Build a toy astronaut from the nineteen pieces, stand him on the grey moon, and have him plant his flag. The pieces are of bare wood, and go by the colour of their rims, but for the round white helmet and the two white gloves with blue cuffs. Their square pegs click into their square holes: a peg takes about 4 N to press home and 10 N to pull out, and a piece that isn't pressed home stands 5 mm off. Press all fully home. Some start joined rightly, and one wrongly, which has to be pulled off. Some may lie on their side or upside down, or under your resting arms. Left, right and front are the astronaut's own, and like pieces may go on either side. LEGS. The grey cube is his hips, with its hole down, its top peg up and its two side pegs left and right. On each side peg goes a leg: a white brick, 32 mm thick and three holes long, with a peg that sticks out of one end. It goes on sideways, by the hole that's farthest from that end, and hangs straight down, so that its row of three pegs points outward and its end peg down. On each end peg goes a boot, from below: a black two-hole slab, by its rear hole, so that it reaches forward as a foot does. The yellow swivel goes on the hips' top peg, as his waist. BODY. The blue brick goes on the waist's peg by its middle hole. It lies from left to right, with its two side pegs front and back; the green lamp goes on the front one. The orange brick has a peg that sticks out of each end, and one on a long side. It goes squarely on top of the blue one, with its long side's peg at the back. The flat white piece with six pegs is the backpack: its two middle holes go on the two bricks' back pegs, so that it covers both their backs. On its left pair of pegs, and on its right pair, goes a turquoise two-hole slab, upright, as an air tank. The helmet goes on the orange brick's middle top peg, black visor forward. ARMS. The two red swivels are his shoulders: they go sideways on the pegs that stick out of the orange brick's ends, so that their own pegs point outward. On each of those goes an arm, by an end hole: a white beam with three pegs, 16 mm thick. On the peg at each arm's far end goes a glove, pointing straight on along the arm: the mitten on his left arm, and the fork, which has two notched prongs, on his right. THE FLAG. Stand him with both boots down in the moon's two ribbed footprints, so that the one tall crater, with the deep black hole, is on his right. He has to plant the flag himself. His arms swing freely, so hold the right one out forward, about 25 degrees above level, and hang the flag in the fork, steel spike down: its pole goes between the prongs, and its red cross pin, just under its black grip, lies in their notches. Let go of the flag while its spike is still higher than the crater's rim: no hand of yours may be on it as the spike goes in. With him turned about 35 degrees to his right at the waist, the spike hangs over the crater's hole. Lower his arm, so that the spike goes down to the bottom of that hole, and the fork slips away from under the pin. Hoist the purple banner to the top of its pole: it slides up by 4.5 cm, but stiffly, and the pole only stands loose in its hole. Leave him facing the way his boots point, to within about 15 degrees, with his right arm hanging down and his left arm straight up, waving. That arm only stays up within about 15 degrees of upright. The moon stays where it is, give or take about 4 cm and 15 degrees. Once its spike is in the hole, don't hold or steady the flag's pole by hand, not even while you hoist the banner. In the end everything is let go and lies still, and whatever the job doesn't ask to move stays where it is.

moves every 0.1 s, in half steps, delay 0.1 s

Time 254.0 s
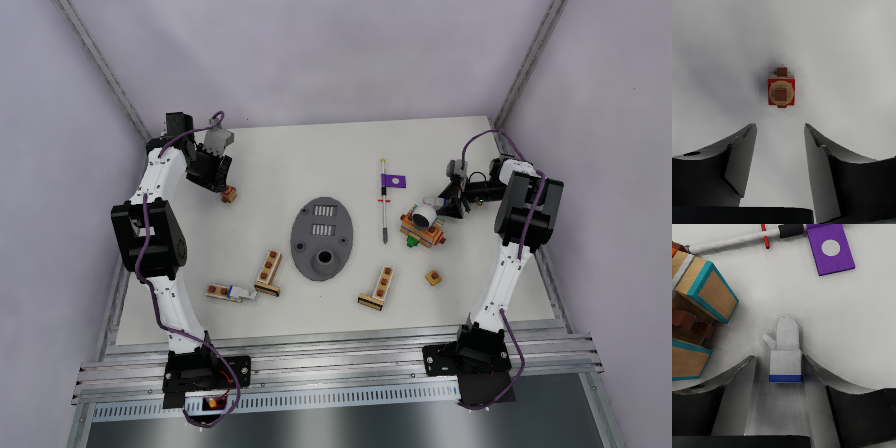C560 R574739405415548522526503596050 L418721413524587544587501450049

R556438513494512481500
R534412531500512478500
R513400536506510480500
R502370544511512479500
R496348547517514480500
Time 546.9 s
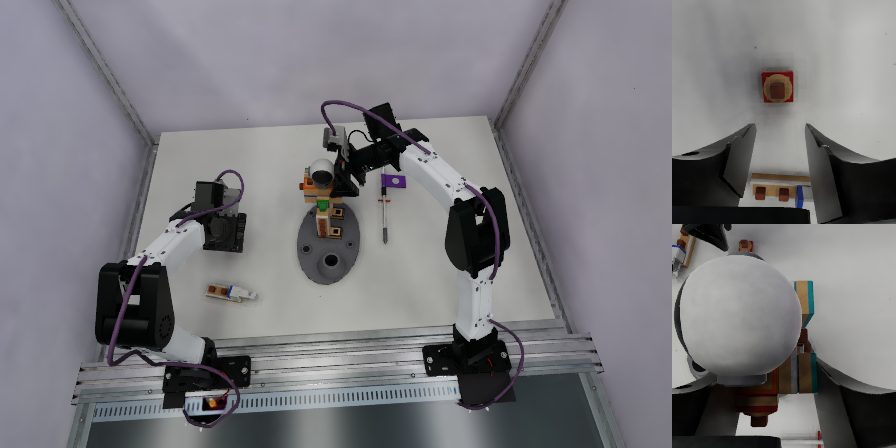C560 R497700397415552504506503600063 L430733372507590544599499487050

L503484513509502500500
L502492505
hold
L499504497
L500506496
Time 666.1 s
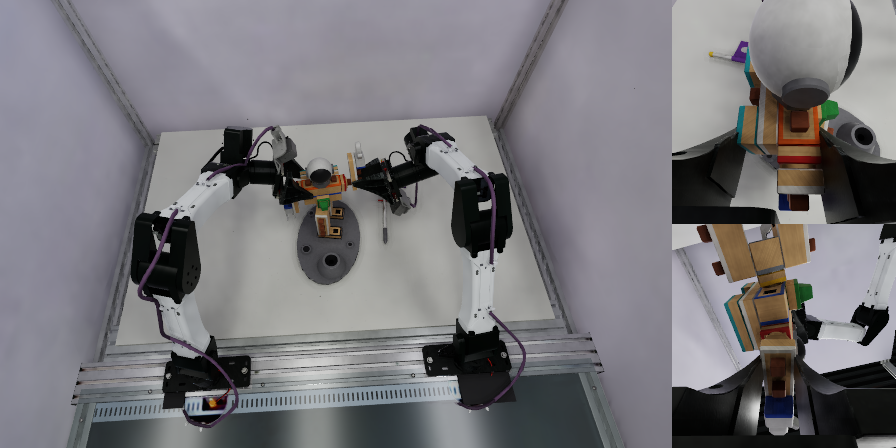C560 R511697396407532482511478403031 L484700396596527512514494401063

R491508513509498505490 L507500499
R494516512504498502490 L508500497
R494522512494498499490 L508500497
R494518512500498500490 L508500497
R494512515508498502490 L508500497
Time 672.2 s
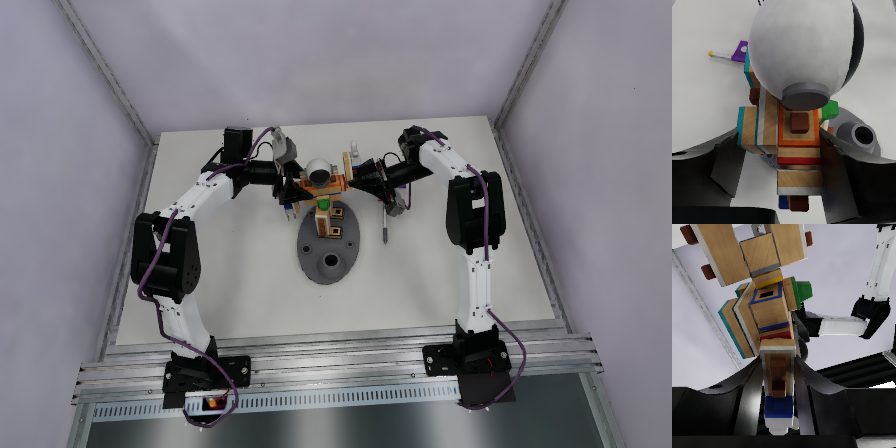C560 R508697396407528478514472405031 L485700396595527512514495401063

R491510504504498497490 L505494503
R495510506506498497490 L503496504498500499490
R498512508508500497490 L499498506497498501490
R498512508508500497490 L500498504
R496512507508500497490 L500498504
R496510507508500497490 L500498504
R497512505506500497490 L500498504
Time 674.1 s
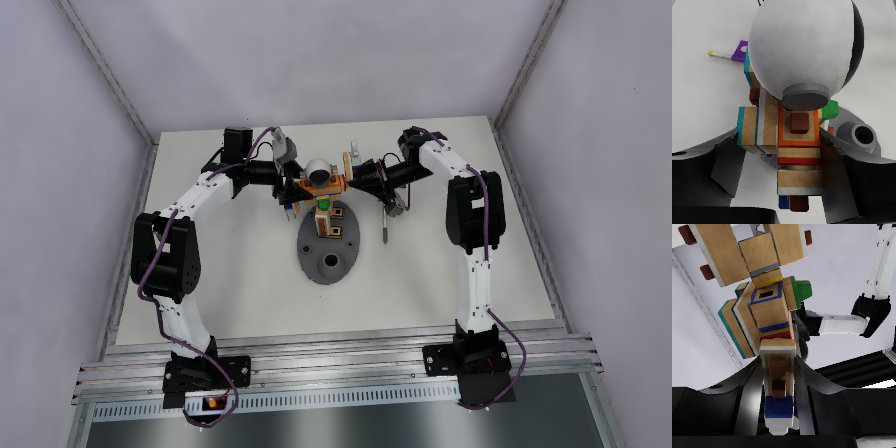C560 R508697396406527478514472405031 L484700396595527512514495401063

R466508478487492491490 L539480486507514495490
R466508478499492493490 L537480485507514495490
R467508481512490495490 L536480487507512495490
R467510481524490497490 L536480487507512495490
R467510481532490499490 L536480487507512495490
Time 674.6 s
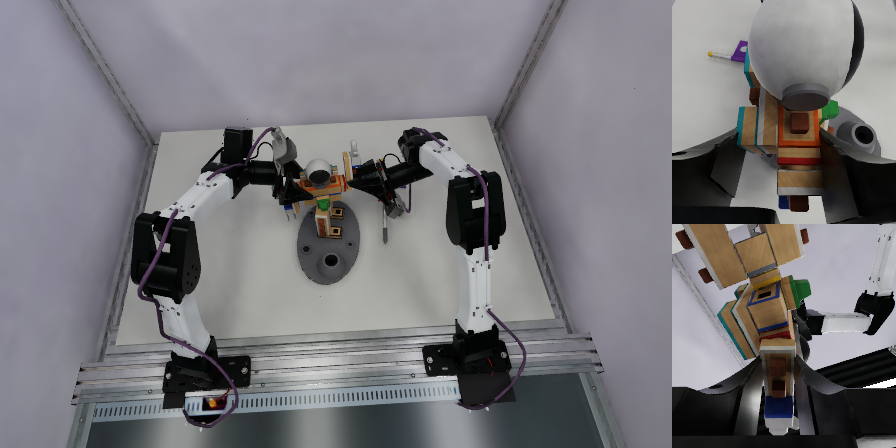C560 R508697395406527478513469406031 L485700396595527512513495401063

R470510484535490498490 L533482488507512495490
R471510487531490496490 L530484491506510497490
R478510491517492493490 L523488494504508497490
R481510493508494493490 L518490496504506497490
R487510495504496493490 L515492497503504499490
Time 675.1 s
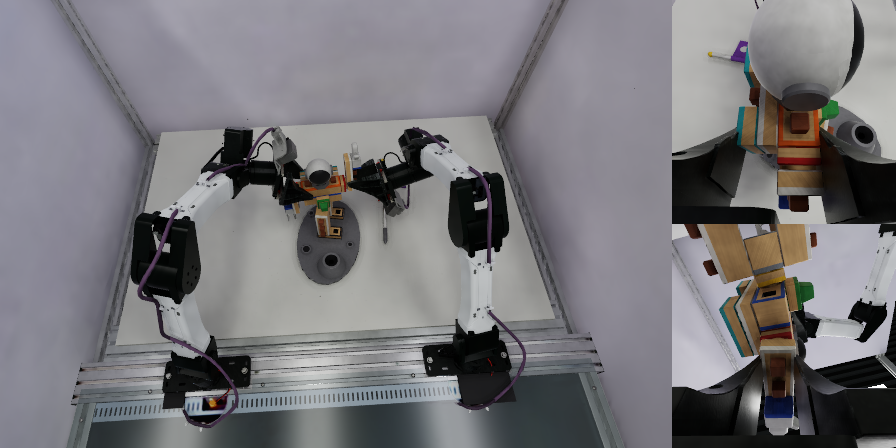C560 R508697395406528480514478403031 L485700396596527512513496401063

R489510499500498491490 L512494499501502498490
R495510502498500490490 L506498501500502500490
R497508505497500489490 L501500503499500502490
R499510506494500490490 L501500503
R499508506497500489490
R497510505497500492490
R497510505499500493490
R496510507499500493490
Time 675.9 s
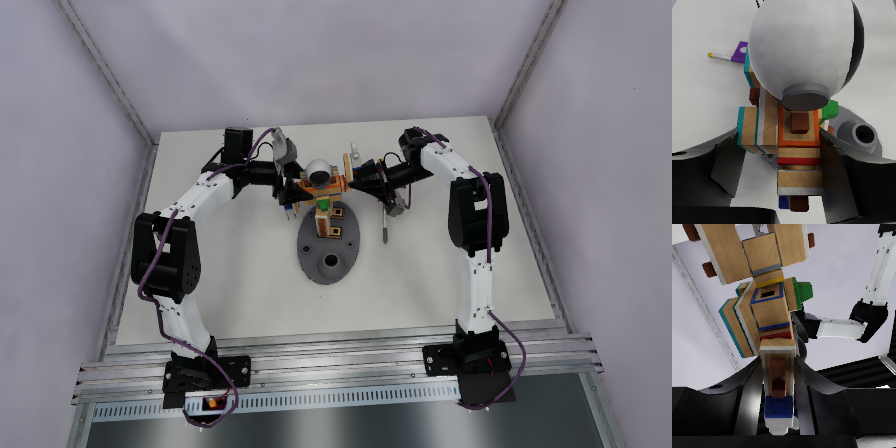C560 R508697395406529480513477404031 L485700396596527511513497401063

R496510507499500493490
R497508505499500493490
R497508505
R497510505
R496510507
R496510507
R496510507
R497510505
R496510507
R496508507510500498490
R496508507516500499490
R496508507525498499490
R497508505531498500490
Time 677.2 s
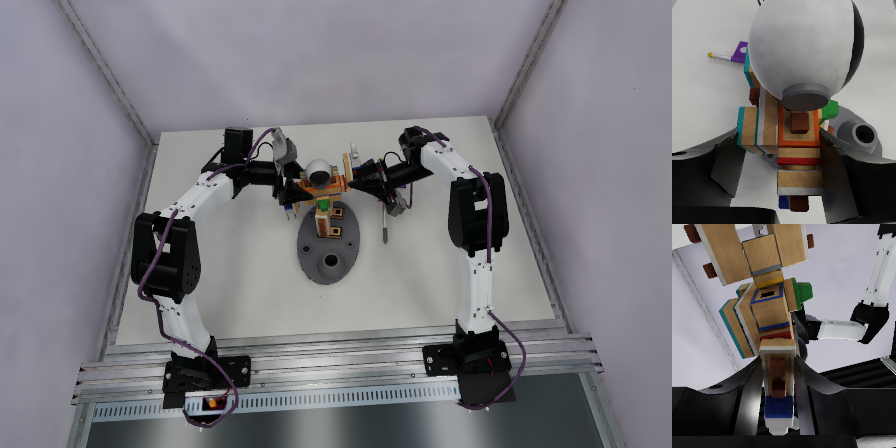C560 R508697395407530480513476404031 L485700396596527511513497401063

R497508505538498501490
R499508506542500501490
R497508505536500500490
R499506506528500499490
R499506506520500497490
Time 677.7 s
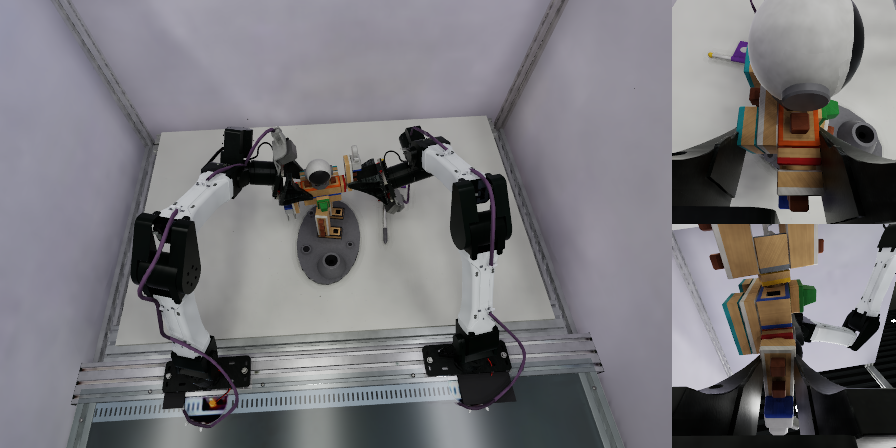C560 R508697395406530483514489402031 L485700396596527511513496401063

R499506506518500496490
R499506506516500495490
R499506506516500495490
R499506506516500495490
R499506506516500495490
R499506506516500495490
R499506506514500494490
R499506506513500496490
R499506506513500496490
R499506506513500496490
R499506506518500496490
R499506506520500497490
R499506506522500496490
R499506506524500497490
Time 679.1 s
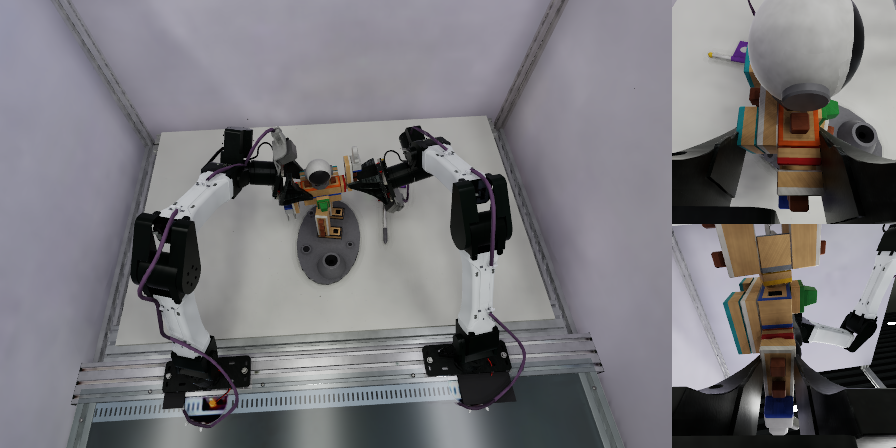C560 R508697395406530484514491401031 L485700396596527511513496401063

R499506506524500497490
R499506506527500496490
R499506506524502497490
R499506506521502495490
R499506506518502496490
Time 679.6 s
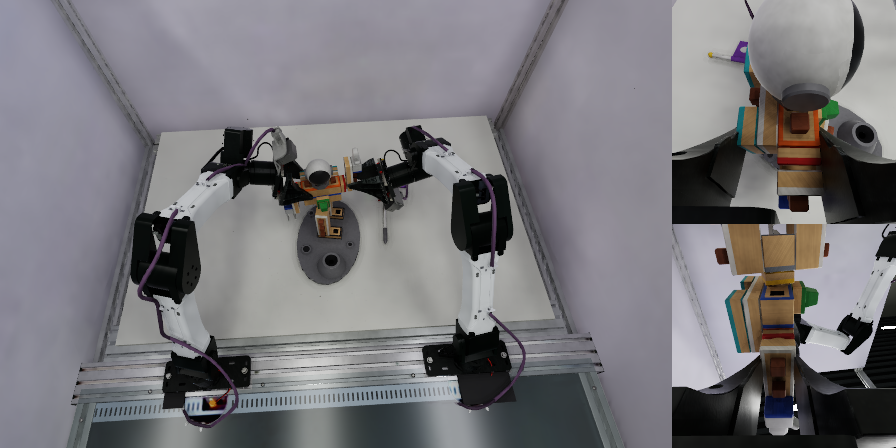C560 R508697395406530485515496401031 L485700396596527511513496401063

R499506506514502494490
R499506506513502496490
R499506506513502496490
R499506506513502496490
R499506506513502496490
R499506506513502496490
R499506506513502496490
R499506506513502496490
R499506506513502496490
R499506506513502496490
R500508504506500497522
R501510503497500496522
R516504499497500496521
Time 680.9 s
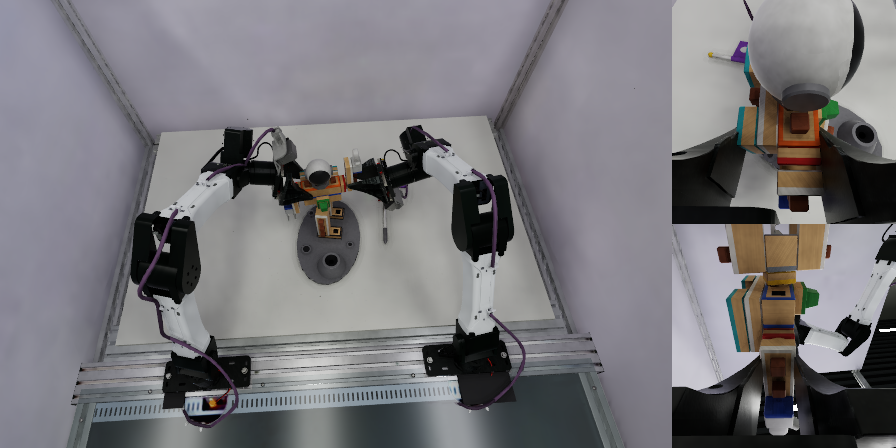C560 R507697394406531485516499401041 L485700396596527511512497401063

R542498506496502498500 L495500506
R556496509 L493500505
R555498515 L493500505
R555500524502506501500 L492502507
R555498528501508503500 L489504508496496500490
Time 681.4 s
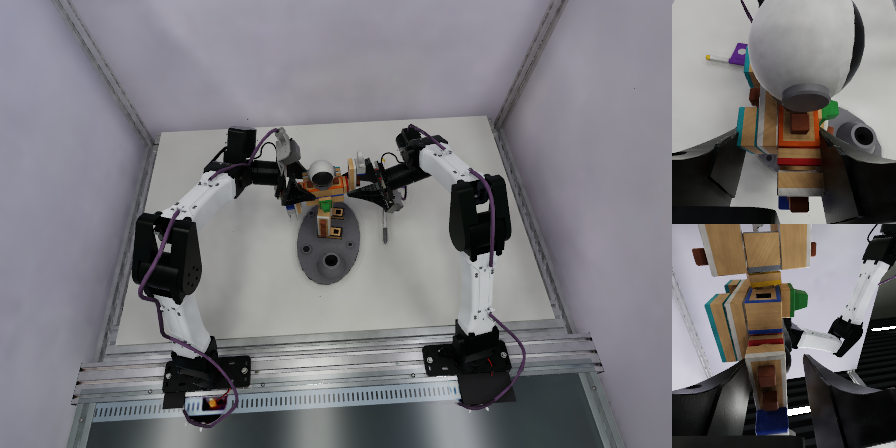C560 R507696391408532480520496402053 L486699395595528510511498401063

R556498531501510503500 L490504506494496499490
R559496533503510504500 L490504506496496500490
R560496536503512504500 L491504504496496500490
R561496538503512504500 L491504504496496500490
R558498537503512504500 L494502503
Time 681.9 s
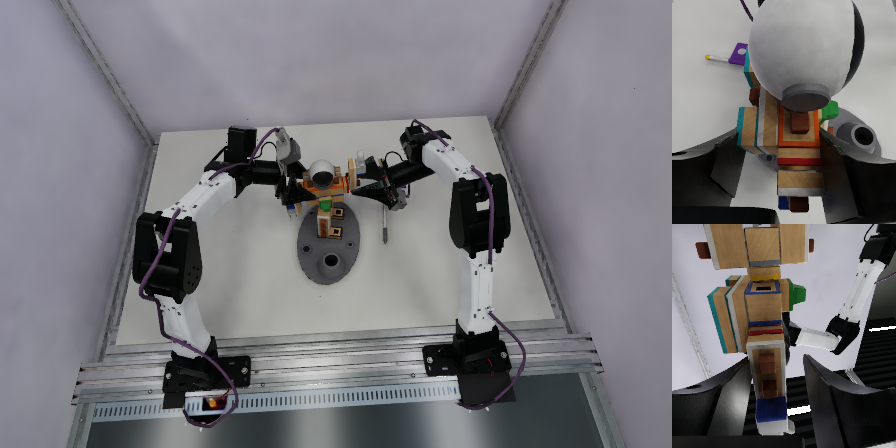C560 R510695392408533479521497402053 L486700396595528510512497401063

R552502534503512504500
R546506533501512503500
R543508531501512503500
R543506531501512503500
R542506533501512503500
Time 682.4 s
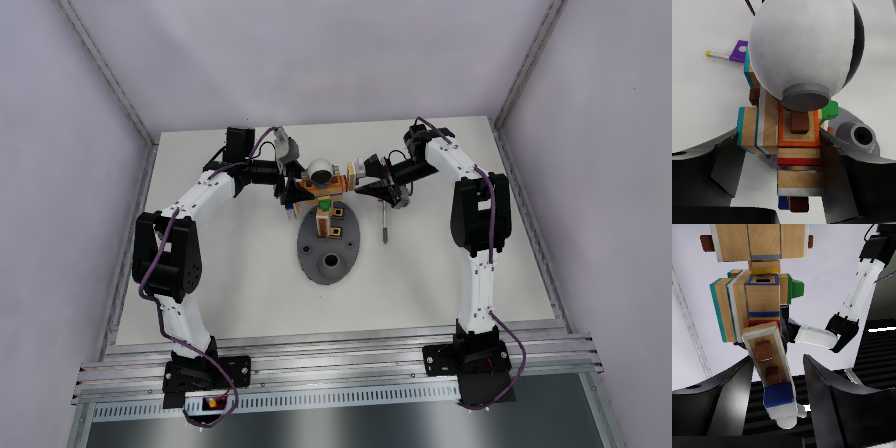C560 R512694392408533480520498402053 L485700396595528511513495401063

R539506529501510503500
R525506522501506503500
R507500508
R496494500
R495490497
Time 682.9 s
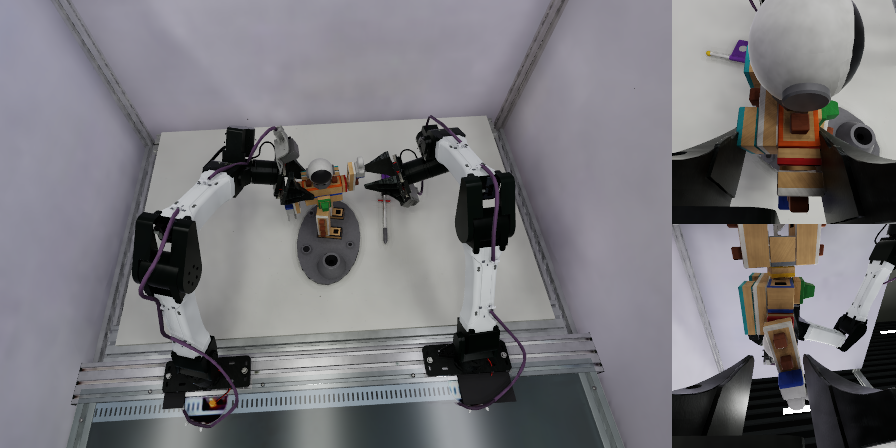C560 R518697397407533485515497401053 L485700396595528511513495401063

R495490497
R495492497
R495494497
R495496497
R495496497
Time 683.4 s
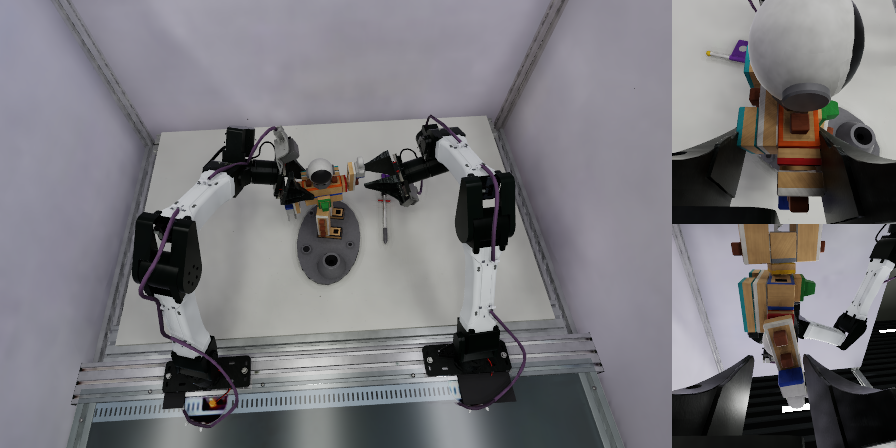C560 R518696397406532485515498401053 L485700396595528511513495401063

R496498498
hold
hold
hold
R495498502504502502514
R488498505506504501514
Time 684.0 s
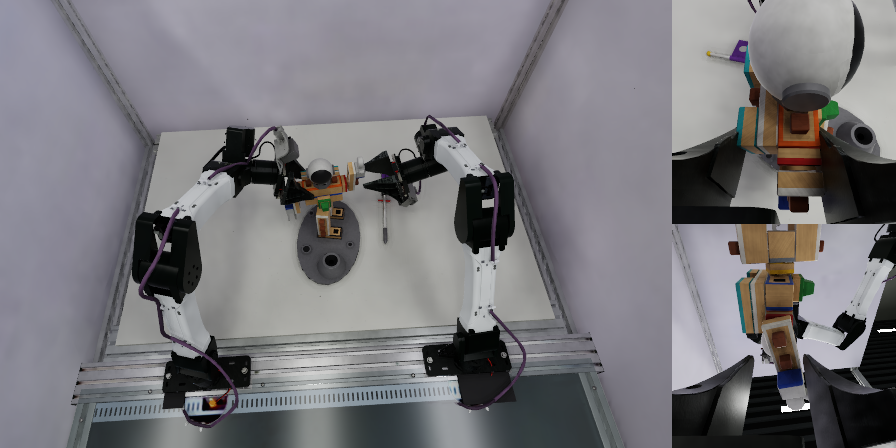C560 R517696397406532485515498401055 L485700396595528511513495401063

R478500502506504501510
R472502497
R472498485502500501500
R477496479
R484496478500500500500
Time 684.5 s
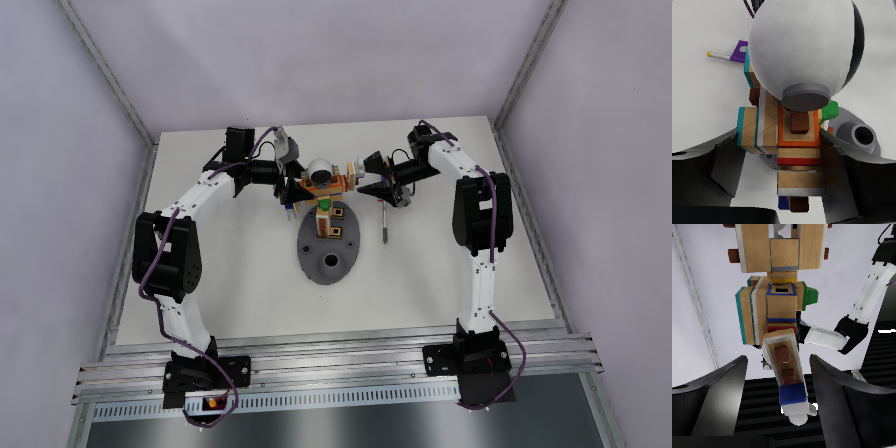C560 R513698396406531485515498401067 L485700396595528511513495401063

R499492488
R509486500
R516486504
R520482508506504501500
R522484509506504501500
